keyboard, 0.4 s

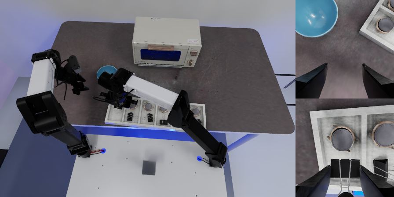R -132 781 400, -16 99 6, 97 17 -19, 41. L -292 718 478, 42 88 21, 44 1 -90, 49. Camera 857, 1 87 49, 100 -2 0

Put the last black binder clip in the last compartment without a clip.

R> a11 f1 s15 x11
